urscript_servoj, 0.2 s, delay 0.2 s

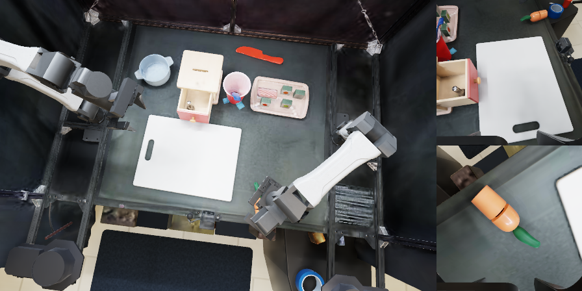R joints 46 114 94 -71 7 -12, -216 -210 95, 9 7 -99, 53 84 11, 64. L joints -16 52 58 -52 -2 -2, -57 238 210, -15 -68 -72, -98 21 0, 74. Camera -294 -23 954, 23 1 -97, 9 -100 1
servoj([0.8090, 1.9898, 1.6424, -1.2391, 0.1214, -0.2043]) # right
rq_move(35) # right
servoj([-0.2771, 0.9014, 1.0144, -0.9117, -0.0371, -0.0395]) # left
rq_move(0) # left

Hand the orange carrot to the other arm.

servoj([0.8816, 2.1197, 1.8554, -1.3237, 0.0650, -0.5254]) # right
rq_move(34) # right
